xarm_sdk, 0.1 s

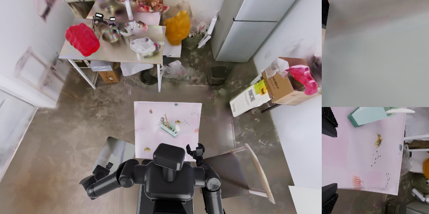R 264 -242 605, 81 9 -59, 14 -99 4, 82. L -83 644 370, -20 34 -92, -39 -89 -25, 82. Camera 30 36 1889, 43 3 -90, 4 -100 -1
right.set_servo_cartesian([264.4, -241.6, 605.3, 175.8, -54.1, 11.5])
right.set_gripper_position(850)
left.set_servo_cartesian([-82.6, 644.3, 370.0, -164.9, 18.1, -18.9])
left.set_gripper_position(850)

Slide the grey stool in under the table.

left.set_servo_cartesian([-67.7, 640.5, 369.3, -164.9, 18.0, -19.1])
